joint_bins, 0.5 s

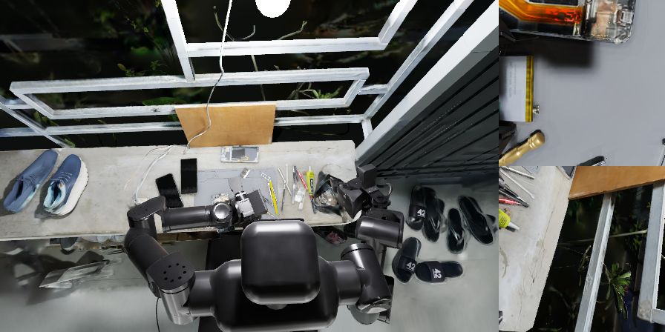R joints 27 -13 -27 -152 0 70 44, 362 -321 184, 78 25 -57, 30 -95 0, 105. L joints -46 41 -95 -123 136 -15 82, 250 59 7, 0 0 -100, 29 -96 0, 81. Camera 68 53 1216, 32 -2 -95, -7 -100 0

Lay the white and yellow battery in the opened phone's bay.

128 128 128 128 128 128 128 255 113 126 109 130 136 119 117 195
